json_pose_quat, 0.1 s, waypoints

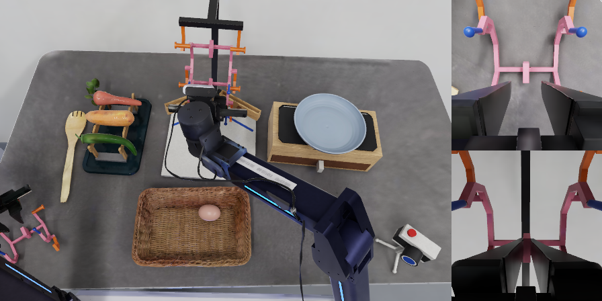R 487 26 259, 97 -4 -22, 4 100 0, 8. L 206 496 66, -17 -14 -98, -61 79 0, 30. Camera -3 5 860, 48 -3 -88, 2 -100 4
{"right": {"position": [0.487, 0.026, 0.259], "rotation": [0.624, 0.017, 0.781, -0.013], "gripper": 0.008}, "left": {"position": [0.206, 0.496, 0.066], "rotation": [0.105, 0.321, -0.940, 0.037], "gripper": 0.030}}

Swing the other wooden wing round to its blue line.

{"right": {"rotation": [0.623, 0.014, 0.782, -0.014], "gripper": 0.026}, "left": {"position": [0.206, 0.495, 0.066], "rotation": [0.106, 0.323, -0.940, 0.037]}}
